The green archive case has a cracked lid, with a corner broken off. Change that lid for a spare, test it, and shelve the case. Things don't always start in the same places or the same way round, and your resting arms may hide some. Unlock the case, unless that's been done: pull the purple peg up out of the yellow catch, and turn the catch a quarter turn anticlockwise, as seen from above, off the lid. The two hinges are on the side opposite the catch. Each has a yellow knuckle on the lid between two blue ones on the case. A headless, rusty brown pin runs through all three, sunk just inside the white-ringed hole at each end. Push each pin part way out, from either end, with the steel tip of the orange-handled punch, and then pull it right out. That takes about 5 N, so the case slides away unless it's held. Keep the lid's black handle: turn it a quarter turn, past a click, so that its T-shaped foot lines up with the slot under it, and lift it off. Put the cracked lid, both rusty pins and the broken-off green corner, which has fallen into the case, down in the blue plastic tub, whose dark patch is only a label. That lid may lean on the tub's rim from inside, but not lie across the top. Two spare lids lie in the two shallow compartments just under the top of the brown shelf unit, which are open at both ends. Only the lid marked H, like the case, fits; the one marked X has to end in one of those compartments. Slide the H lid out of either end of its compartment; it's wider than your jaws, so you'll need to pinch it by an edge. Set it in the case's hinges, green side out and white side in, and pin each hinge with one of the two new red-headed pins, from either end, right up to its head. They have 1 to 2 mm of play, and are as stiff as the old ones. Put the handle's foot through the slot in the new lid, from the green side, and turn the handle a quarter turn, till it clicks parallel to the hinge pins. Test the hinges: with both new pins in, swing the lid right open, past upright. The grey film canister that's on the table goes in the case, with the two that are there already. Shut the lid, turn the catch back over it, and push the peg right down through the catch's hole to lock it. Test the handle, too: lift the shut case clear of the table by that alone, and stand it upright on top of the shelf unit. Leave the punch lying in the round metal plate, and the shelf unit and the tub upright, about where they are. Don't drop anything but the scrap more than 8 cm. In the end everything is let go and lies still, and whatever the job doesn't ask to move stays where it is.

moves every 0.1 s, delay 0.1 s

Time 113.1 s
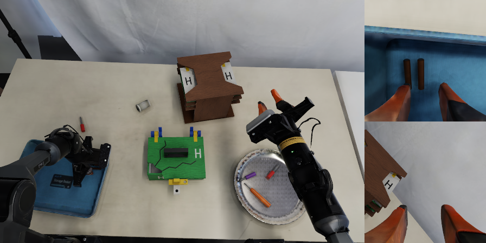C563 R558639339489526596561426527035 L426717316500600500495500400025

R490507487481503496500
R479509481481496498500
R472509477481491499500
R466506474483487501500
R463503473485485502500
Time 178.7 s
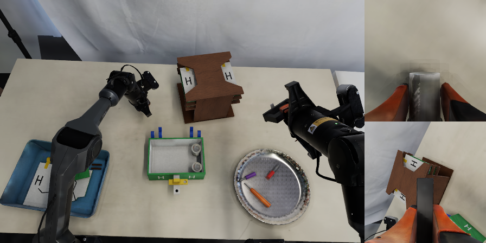C563 R562625322497570571543565438014 L467715380516596521556509418028

L500479502
L500488501
L500492501
L500492501
L500492502
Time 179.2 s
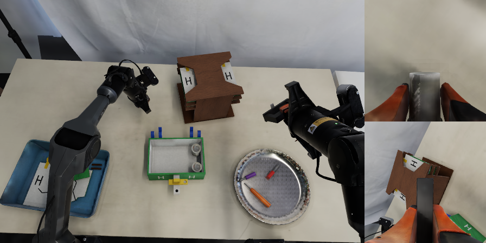C563 R562625322497570571543565438014 L467710380516596522556509417028

L501493501
L501495501
L500497501
hold
hold
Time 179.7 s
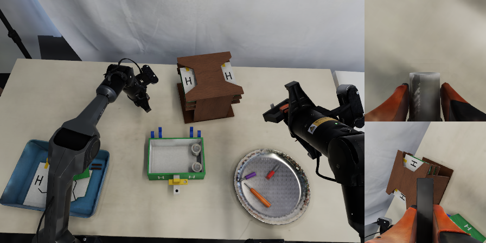C563 R562625322497570571543565438014 L468709380516596523556510418028

hold
L513489489500495500490
L526478478500490499490
L536469466500485498490
L543467459500483497490
L541467455501482496490
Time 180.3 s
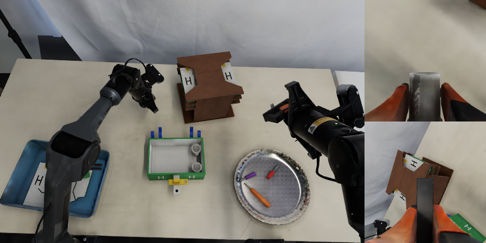C563 R562625322497570571543565438014 L475700373514596525566510425028

L536469453501481496490
L529479456500482497490
L525489460500483498490
L521497464499485499490
L517507464498485500490
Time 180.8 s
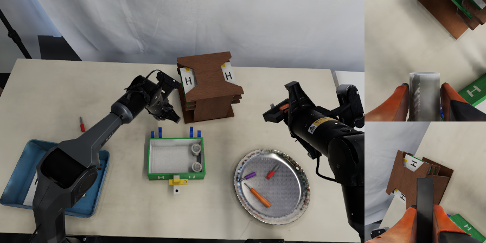C563 R562625322497570571543565438014 L488688355511595529582508443028

L516513463497485501490
L516517462497485501490
L511514474498490501490
L509514473499490501490
L509515469499489501490
